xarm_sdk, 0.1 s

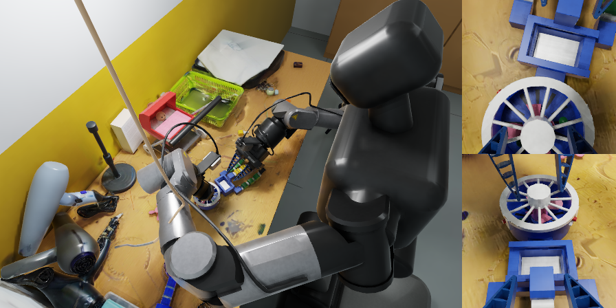R 344 11 53, 36 74 -57, 90 -43 0, 37. L 394 113 58, -8 -41 -91, -98 19 0, 45. Camera 118 469 866, 27 -53 -81, -89 -45 0
right.set_servo_cartesian([344.0, 10.8, 52.5, 179.6, -55.5, 64.8])
right.set_gripper_position(310)
left.set_servo_cartesian([394.0, 113.2, 58.2, 179.9, -24.8, -101.0])
left.set_gripper_position(378)

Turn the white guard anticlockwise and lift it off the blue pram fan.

right.set_servo_cartesian([345.4, 12.4, 47.7, 179.8, -55.3, 64.6])
right.set_gripper_position(305)
left.set_servo_cartesian([394.1, 113.3, 54.3, 179.9, -24.8, -100.9])
left.set_gripper_position(372)
